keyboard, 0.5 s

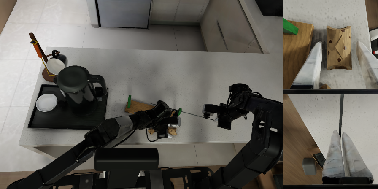R 419 761 302, 3 99 13, 24 -14 96, 3. L 217 852 273, 69 72 -4, -6 0 -100, 47. Camera 871, 8 87 48, 100 -9 0

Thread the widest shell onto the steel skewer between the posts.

R> x3 L> f1 x5
